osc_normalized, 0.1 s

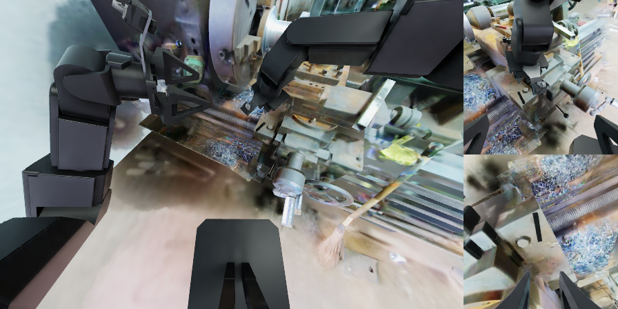R 601 -83 1036, 26 -2 -96, 75 63 19, 26. L 481 101 1198, 29 -89 -35, -95 -31 -1, 100. Base. Camera 220 26 1376, 50 2 -87, 1 -100 -1

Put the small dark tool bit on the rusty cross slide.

[-0.014, 0.013, -0.085, 0.002, 0.033, 0.006, 0.45, 0.000, 0.000, 0.000, 0.000, 0.000, 0.000, -0.99, 0.000, 0.000, 0.000]
